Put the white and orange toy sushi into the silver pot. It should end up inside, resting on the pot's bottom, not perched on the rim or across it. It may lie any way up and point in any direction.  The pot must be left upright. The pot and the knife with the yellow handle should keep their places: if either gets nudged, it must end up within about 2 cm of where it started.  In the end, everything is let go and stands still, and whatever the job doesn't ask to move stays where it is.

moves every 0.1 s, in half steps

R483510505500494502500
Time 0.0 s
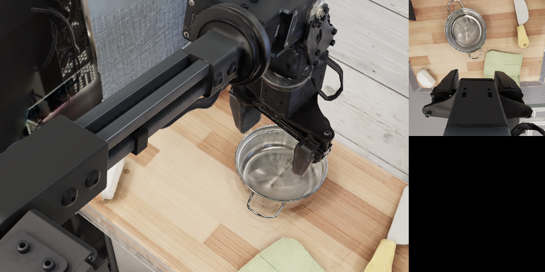C552 R515611338502600507429497570056

R465518510501488504500
R446526518499482504500
R435532522499478504500
R444526518501482504500
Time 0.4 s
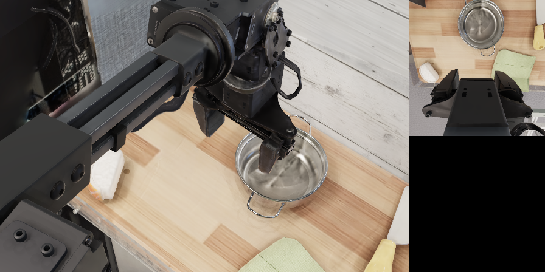C552 R506616341501600506421497561056

R442526517499484506500
R436532520499484506500
R438530519499484506500
R436530518499484506500
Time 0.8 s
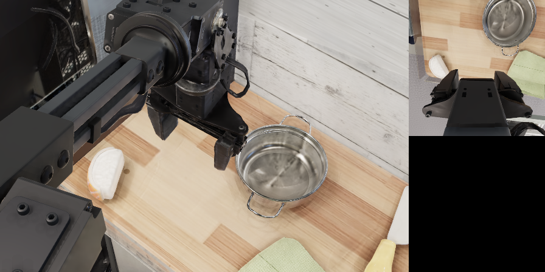C552 R496621345498600506415495552056

R433532520499484506500
R436532518497484507500
R436530518497482507500
R442532515499484504500
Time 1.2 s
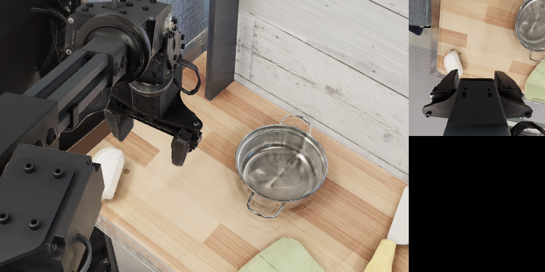C552 R485626349496600505410494542056

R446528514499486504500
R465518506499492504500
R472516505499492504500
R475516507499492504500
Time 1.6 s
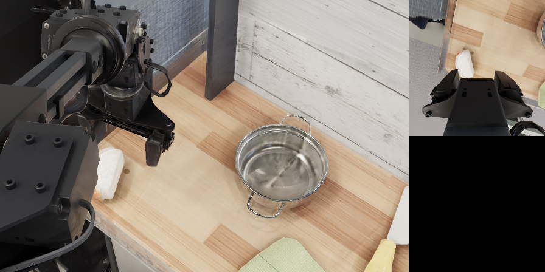C552 R479630351494600504407493536056

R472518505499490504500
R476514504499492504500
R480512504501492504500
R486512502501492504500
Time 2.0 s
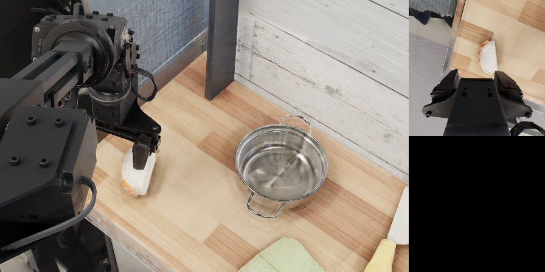C552 R476633352492600503406492532056

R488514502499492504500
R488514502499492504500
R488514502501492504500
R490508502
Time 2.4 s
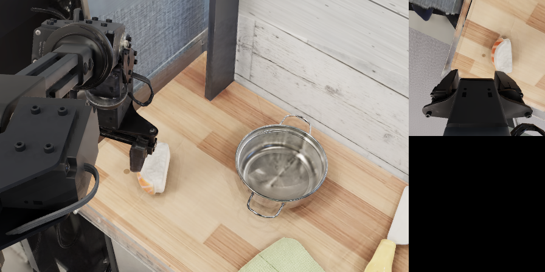C552 R475635352491600503404490527056

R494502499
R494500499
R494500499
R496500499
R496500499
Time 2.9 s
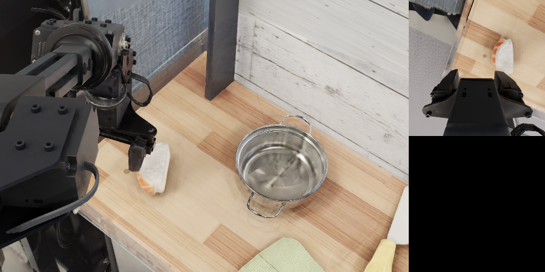C552 R474635353490599503404490527056

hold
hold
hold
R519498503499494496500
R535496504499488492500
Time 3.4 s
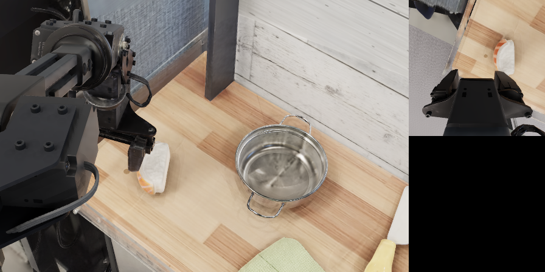C552 R474636352490599503403490524056

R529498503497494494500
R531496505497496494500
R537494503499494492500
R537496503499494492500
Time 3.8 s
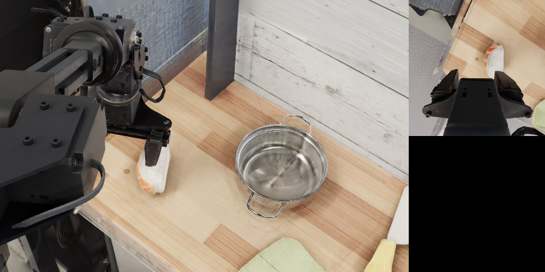C552 R478635353494600502402494516056

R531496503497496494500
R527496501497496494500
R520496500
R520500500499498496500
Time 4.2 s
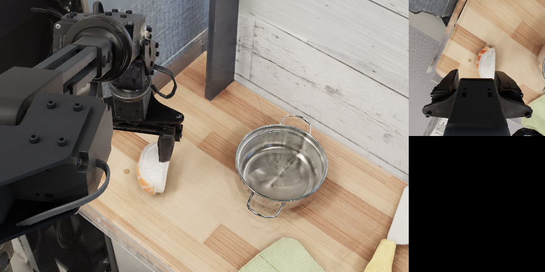C552 R482635354497600501401497512056

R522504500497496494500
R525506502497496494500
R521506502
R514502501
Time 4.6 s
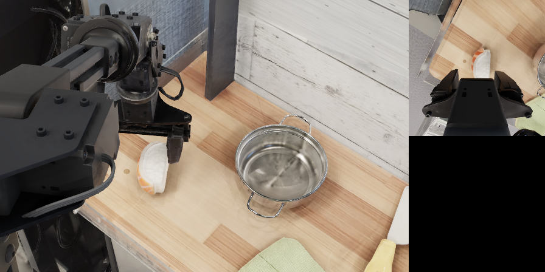C552 R484636354499600499400499509056

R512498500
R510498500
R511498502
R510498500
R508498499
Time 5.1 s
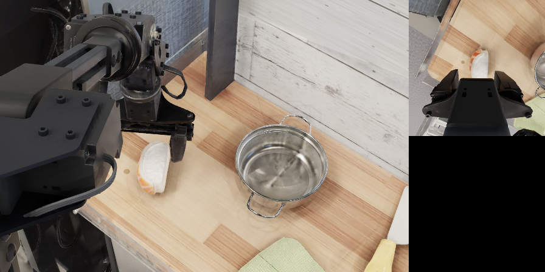C552 R485636354500600500400500509056

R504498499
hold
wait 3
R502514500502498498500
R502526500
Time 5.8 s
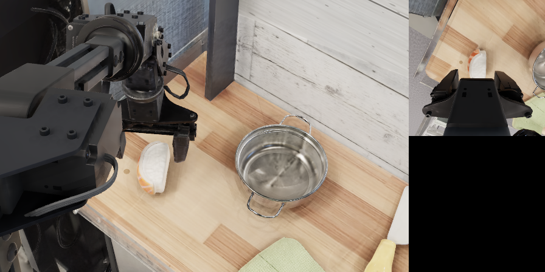C552 R485637355501600500400501509056

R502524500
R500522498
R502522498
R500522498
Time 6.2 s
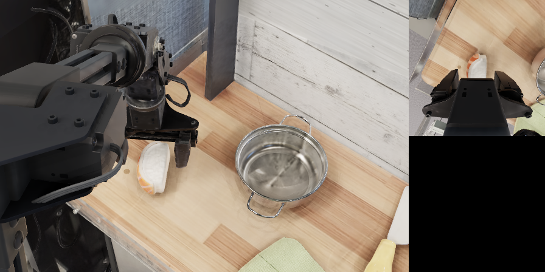C552 R486640355501600501400501508056

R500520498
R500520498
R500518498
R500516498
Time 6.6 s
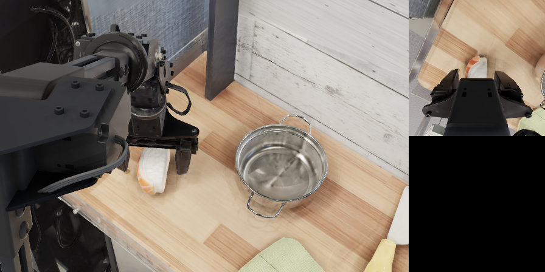C552 R486643355501600500400501508056

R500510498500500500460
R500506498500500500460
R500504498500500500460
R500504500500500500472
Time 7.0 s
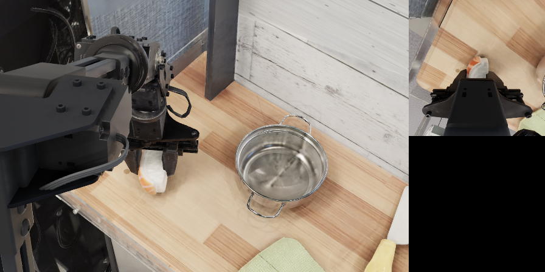C552 R486644355501600500400501508028

R500504498500500500473
R500502500502500500473
R500502500500500500473
hold
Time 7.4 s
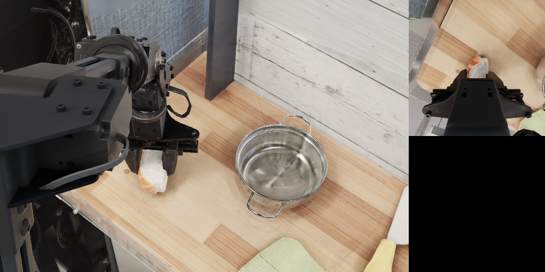C552 R486644355501600501400501508027

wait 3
R502480498
R502460498
R522434500
R543416502
R564432505506504499490
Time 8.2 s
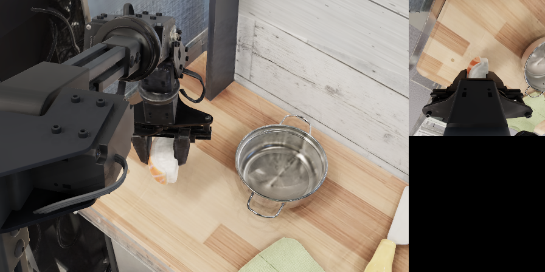C552 R491635353501600497400501507027

R574454503506504499490
R571470499
R571482499
R569490500
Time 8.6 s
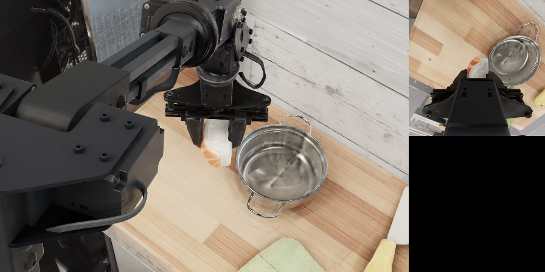C552 R503630354502600500400502507027

R562496497
R536498498
R528500499
R526502499
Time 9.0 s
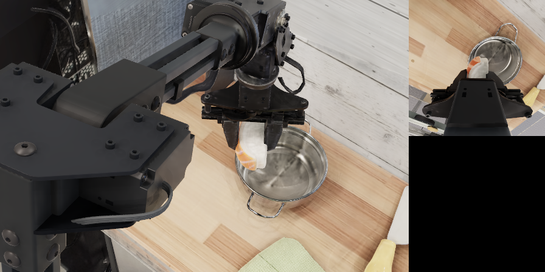C552 R512631353502600500400502508027

R528502499
R524500500
R518498501
R516500499
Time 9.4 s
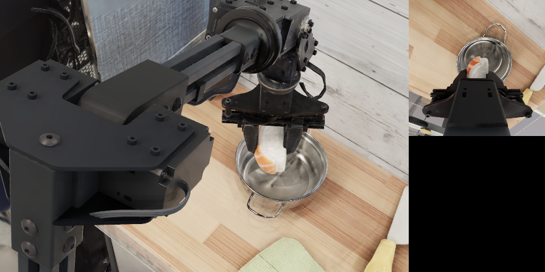C552 R516632353502600500400502508027

R514502499
R514502499
R514502501
R511498502
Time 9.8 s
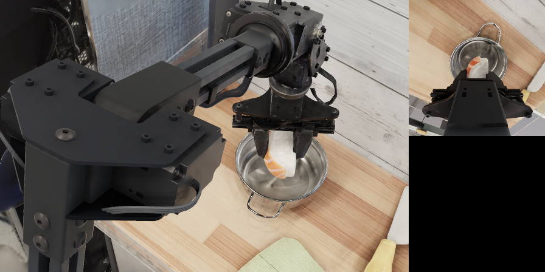C552 R519633353502600499400502508027

R505496503
R501494504
R501494504
R500494502
R500494502
R500496502
R500496502
hold
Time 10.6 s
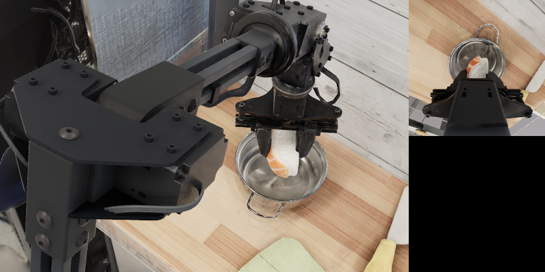C552 R520633353502600499400502508027

hold
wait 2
R500516500500500502490
R498530500
R498530498
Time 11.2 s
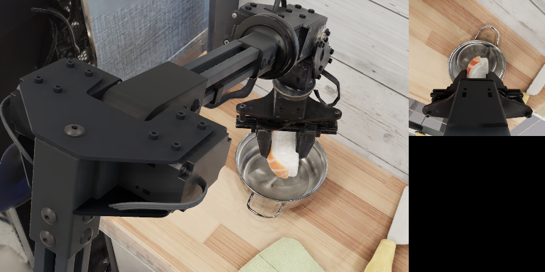C552 R520635354501600500400501508027

R500528500
R500526498
R500526498
R500524498
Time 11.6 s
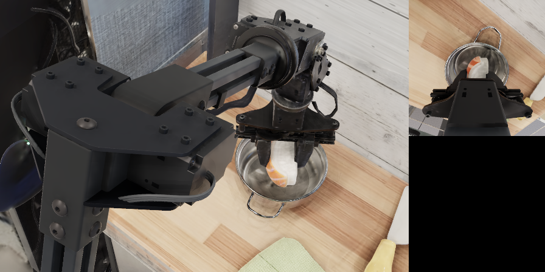C552 R520639354501600500400501508027

R500516500
R498516500
R498518500
R500520498500500502490
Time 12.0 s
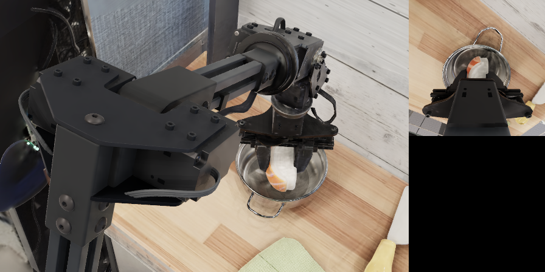C552 R520641354501600500400501508027

R498516498
R500510498
R500506500
R498506500
R498504498
R500504498
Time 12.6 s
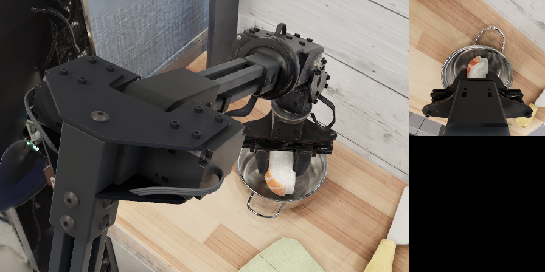C552 R520642353500600500400500508027

hold
hold
hold
R500502500500500500516
R500502500500500500516
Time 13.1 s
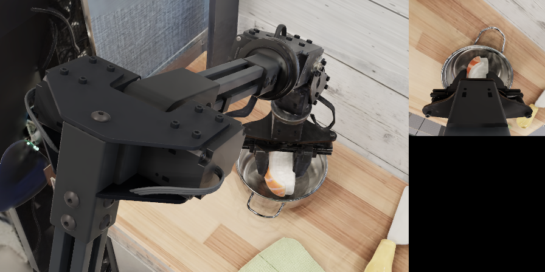C552 R520643353500600500400500508034

R500500500500500500513
hold
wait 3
R500482500
R500464500
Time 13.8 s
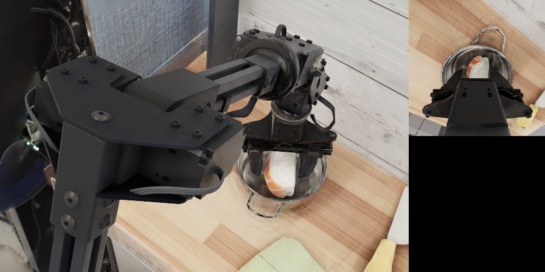C552 R520643353500600499400500508041

R498438498
R497418496
R497410494504500497514
R494414489504500497514
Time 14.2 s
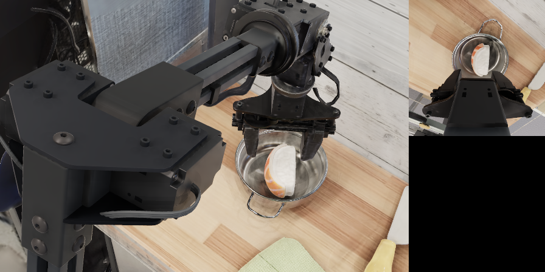C552 R518630351498600498400499508050

R491436483502500498508
R493450485
R496472491
R499484496
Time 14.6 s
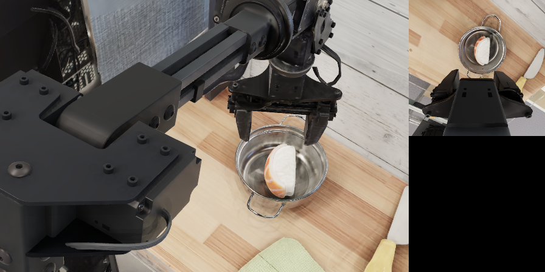C552 R517622350499600500400499508054

R500492498
R500494498
R499494496
R502492498
R502492500
hold
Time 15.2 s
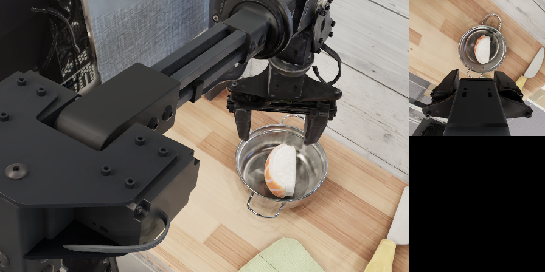C552 R517622349499600499400499508054

hold
hold
hold
hold
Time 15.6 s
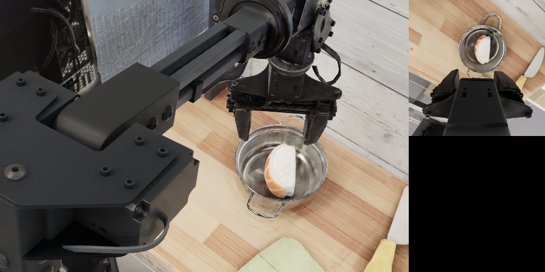C552 R517622349499600499400499508054

hold
hold
hold
hold
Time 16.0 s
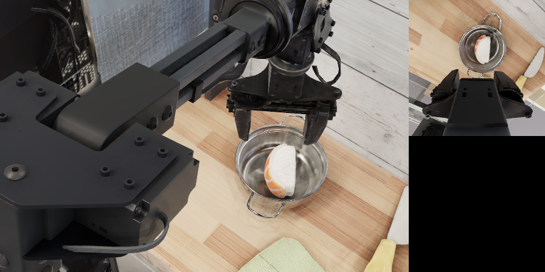C552 R517622349499600499400499508054

hold
hold
hold
hold
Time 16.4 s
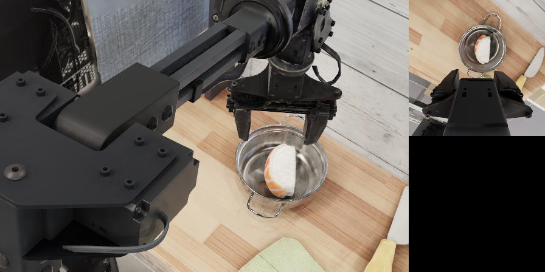C552 R517622349499600499400499508054

done
